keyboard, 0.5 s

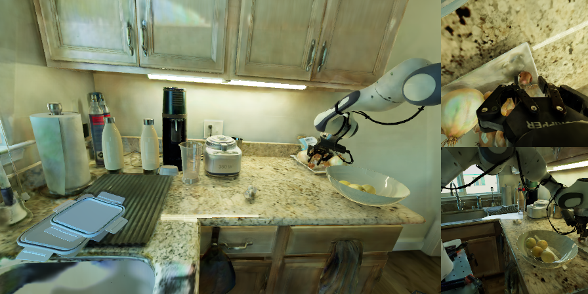R 587 369 975, -14 96 23, -93 -20 30, 45. Camera 427, 2 31 95, 100 -7 0

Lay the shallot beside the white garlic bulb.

> f12 w3
